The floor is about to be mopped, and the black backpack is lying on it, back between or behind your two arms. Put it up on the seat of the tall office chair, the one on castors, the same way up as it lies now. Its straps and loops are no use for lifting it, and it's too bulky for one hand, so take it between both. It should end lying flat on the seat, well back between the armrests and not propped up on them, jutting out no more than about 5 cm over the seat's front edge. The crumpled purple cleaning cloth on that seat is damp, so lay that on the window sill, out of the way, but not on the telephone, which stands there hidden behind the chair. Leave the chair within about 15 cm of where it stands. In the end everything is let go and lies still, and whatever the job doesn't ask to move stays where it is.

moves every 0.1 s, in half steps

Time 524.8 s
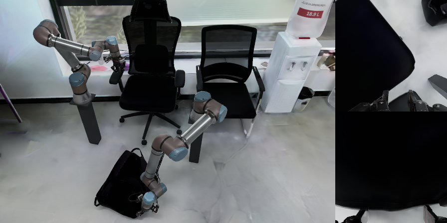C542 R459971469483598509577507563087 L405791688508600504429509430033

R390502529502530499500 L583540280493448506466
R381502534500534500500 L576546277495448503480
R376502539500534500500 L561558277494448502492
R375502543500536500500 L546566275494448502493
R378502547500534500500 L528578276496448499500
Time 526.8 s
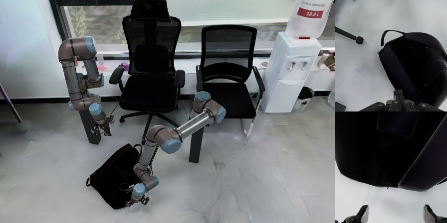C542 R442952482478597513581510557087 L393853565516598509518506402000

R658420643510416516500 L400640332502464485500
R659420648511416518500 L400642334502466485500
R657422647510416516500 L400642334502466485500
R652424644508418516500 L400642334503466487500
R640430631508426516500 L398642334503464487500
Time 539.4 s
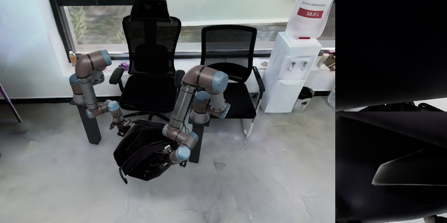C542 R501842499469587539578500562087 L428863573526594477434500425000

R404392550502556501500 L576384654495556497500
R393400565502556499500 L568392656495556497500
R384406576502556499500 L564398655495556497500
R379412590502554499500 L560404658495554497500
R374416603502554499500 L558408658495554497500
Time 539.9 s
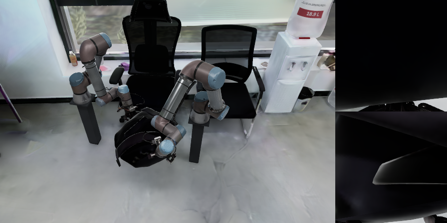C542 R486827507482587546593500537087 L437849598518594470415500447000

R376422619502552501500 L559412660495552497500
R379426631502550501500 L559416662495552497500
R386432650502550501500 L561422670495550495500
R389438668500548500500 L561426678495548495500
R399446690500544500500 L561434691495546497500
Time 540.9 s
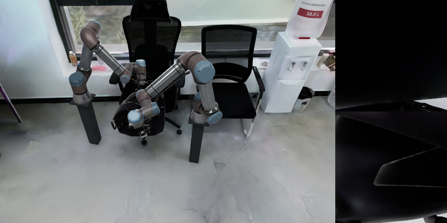C542 R457812554504587549600500492087 L454833658503594465401499489000

R483500757502518499500 L548494723495520497500
R494506758502516499500 L547502724496516499500
R502510758504514499500 L546506722496514499500
R507512761504512499500 L545510724496512499500
R511518760504512501500 L544516722498512499500
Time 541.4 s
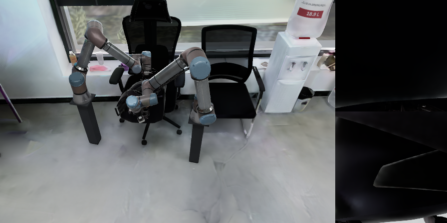C542 R455814585508587548599499485087 L460834689500593464400499497000

R513524761504510501500 L542522723498512499500
R513554728506508500500 L536546693499510498500
R512584695508508500500 L530568662503508497500
R513604650510506497500 L520582617506506498500
R512614607512504497500 L516588575506504498500
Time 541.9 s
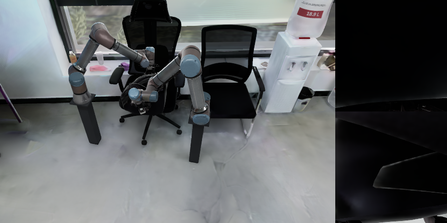C542 R456824617510586550598500480087 L465842722499594466400500502000

R510600568512502497500 L510578537
R508586546510502497500 L508566514504502499500
R507558533508500500500 L506544500
R505534528 L504526493
R506516521 L501514487
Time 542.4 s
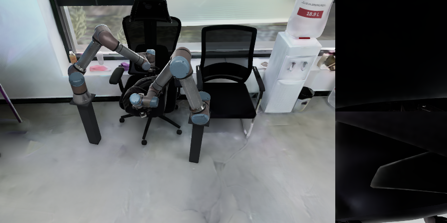C542 R456836622510584553598501480088 L467851727500595468400501503000

R505508517 L500510484
R505504517 L500506484
R505506517 L500504484
R505506517 L502502483
R505504517 L502502483
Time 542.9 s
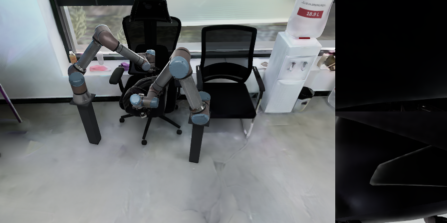C542 R456836622510584553598501480088 L466851727500595469400501503000

R506502515 L502502483
R504502515 L502502483
R503504518 L502500483
R503504518 L502502483
R504502515 L500502484
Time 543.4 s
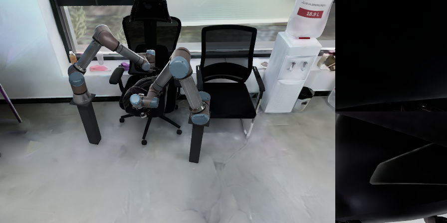C542 R456836622510584553598501480088 L466851727500595469400501503000

R504502515 L500500484
R505504517 L502500483
R503504518 L502500483
R505502517 L502500483
R504502515 L502500483
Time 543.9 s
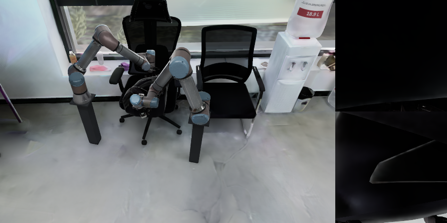C542 R456836622510584554598501480088 L466851727500595469400501503000

R505502517 L502500483
R503504518 L502502485
R503504518 L502502485
R504502515 L502500483
R504502515 L502500483
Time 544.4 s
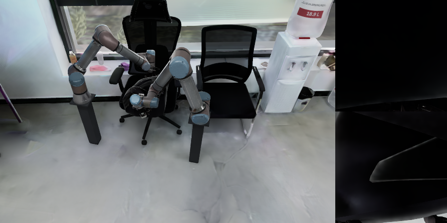C542 R456836622510584554598501480088 L466851727500595469400501503000

R503504518 L502500485
R503504518 L502500485
R504502515 L502500485
R504502515 L502500485
R505502517 L502500485
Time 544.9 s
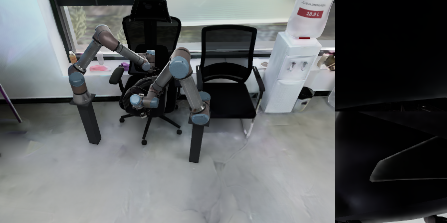C542 R456836622510584554598501480088 L466851727500595469400500503000

R503502518 L502500485
R505502517 L502500485
R504502515 L502502483
R504502515 L502502483
R503502518 L502500485
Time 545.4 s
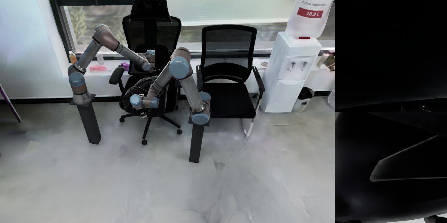C542 R456836622510584554598501480088 L466851727500595469400500503000

R503502518 L502502485
R504502515 L500500484
R504502515 L502500483
R504502515 L502500483
R503502518 L502500485
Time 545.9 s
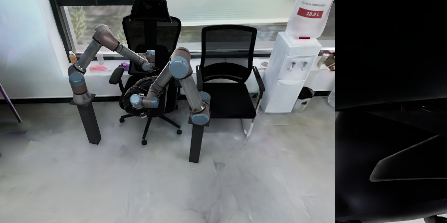C542 R456836622510584553598501480088 L466851727500595469400501503000

R504502515 L502500485
R504502515 L502500485
R504502515 L502500483
R503502518 L502500485
R503502518 L502500485
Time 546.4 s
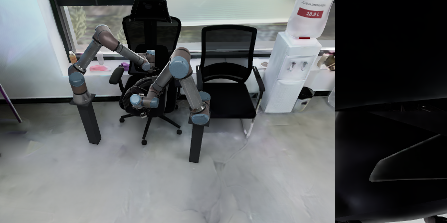C542 R456836622510584553598501480088 L466851727500595469400501503000

R504502515 L502500485
R504502515 L502500485
R504502515 L502500485
R503502518 L502500485
R504502515 L502500485
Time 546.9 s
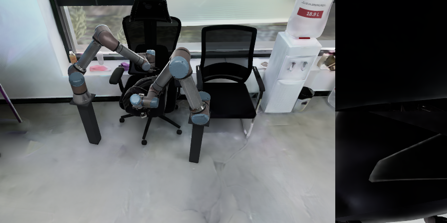C542 R456836622510584553598501480088 L466851727500595469400501503000

R504502515 L502500483
R504502515 L502500483
R503502518 L502500485
R503502518 L502500485
R504502515 L502500485
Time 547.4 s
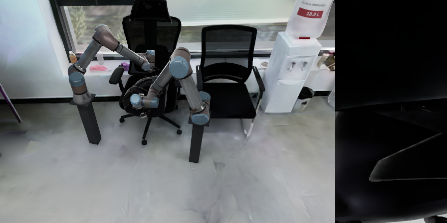C542 R456836622510584553598501480088 L466852727500595469400501503000

R504502515 L502500485
R504502515 L502500485
R503502518 L502500485
R504502515 L502500485
R504500515 L502500483
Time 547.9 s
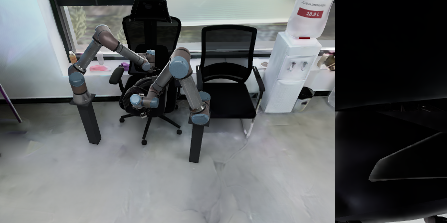C542 R456836622510584553598501480088 L466851727500595469400501503000

R504502515 L502500483
R503502518 L502500485
R503502518 L502502485
R504500515 L502500485
R504500515 L502500485
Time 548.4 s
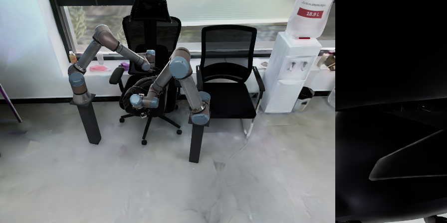C542 R456836622510584553598501480088 L466851727500595469400501503000

R504502515 L502500485
R502502516 L502500485
R504500515 L502500485
R504500514 L502500483
R504500515 L502500483
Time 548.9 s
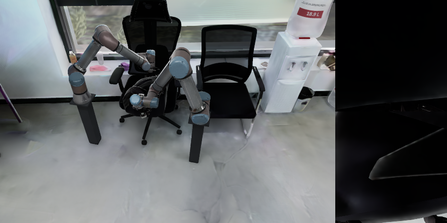C542 R456836622510584554598501480088 L466851727500595469400500503000

R503502518 L502500485
R502502514 L503500495
R503500510 L504500507
R502502508 L504498515
R502502506 L506498523
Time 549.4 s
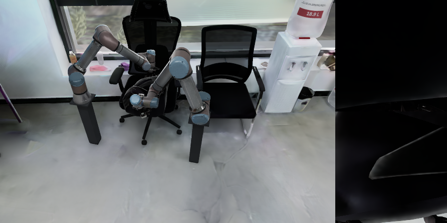C542 R456836623510584554598501480088 L466851727499595468400500503000

R502502506 L504472524
R503502503 L505446517
L503402512
L504362507
L500326500
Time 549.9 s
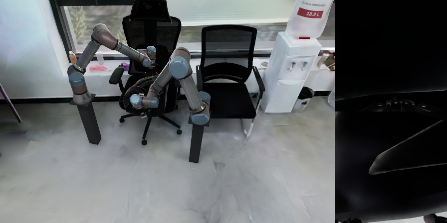C542 R456836623510584554598501480087 L467842730499595468400500503000

L495304495
R503502518498502499500 L484290488
R505500534 L476282481
R506498563 L468280471
R508496587496500499500 L459282463
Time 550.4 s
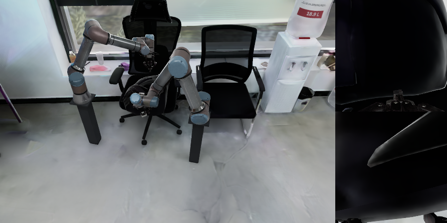C542 R457836627511584553598500479087 L464812728499595468400500503000

R510494609 L445286457499500498540
R512492623494500502500 L432290454499500498540
R512492625 L408304456500500500540
R512492625494500502500 L385316458500500500540
R511492613 L363342466500500500540
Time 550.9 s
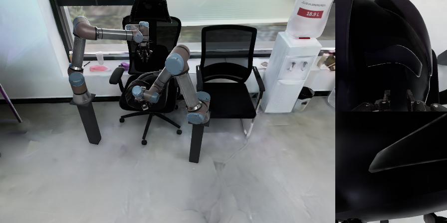C542 R459836644511585551598500479087 L453781721499595467400500503034

R509492603 L345366470500500500540
R508494585496500501500 L345392479500500500540
R506496569 L352412481500500500540
R501492529 L372432486500500500534
R497490490 L389446488500500500520
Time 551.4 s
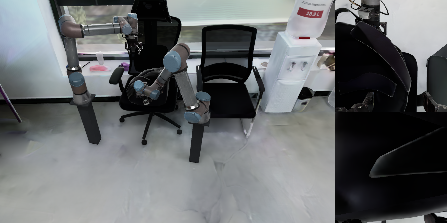C542 R460835656511586549598499479087 L431765718499595467400500503080

R494478448 L423464491500500500508
R492466415 L451476494500500500507
R494442392 L472486497
R499420380 L485492500
R504400383 L492496500
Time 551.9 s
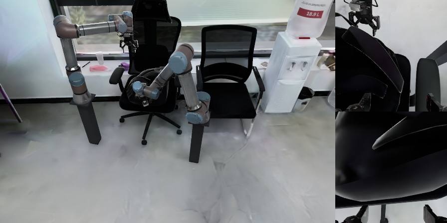C542 R460829644511586549598499479087 L423761717499594467400500503087

R508388390 L496498501
R509388402
R512394412
R512406427
R510418437
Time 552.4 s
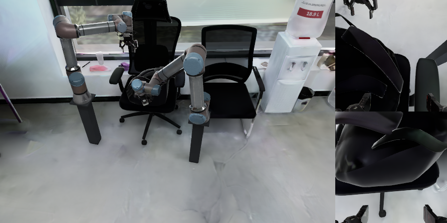C542 R461813630511586549598499479087 L423761717499594467400500503087

R507442455
R503462470
R500478484
R500488492
R499494496
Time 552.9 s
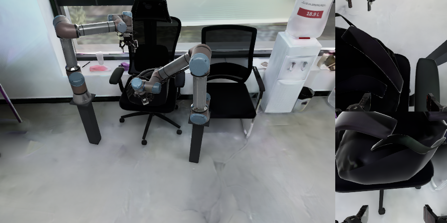C542 R462808625511586549598499479087 L423761717499594467400500503087

R498496499
R498496499
hold
hold
hold
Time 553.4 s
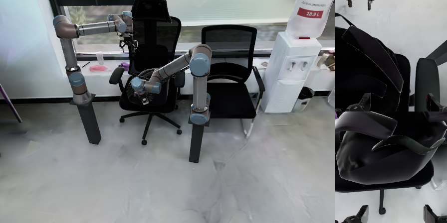C542 R462807625511586549598500479087 L423761717499595467400500503087

hold
hold
hold
hold
hold
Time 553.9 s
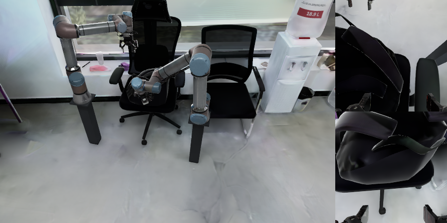C542 R462807625511586549598500479087 L423761717499594467400500503087

hold
hold
hold
hold
hold
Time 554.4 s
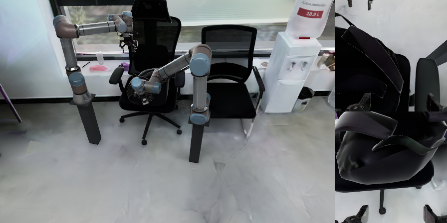C542 R462807625510586549598500479087 L423761717499594467400500503087

done
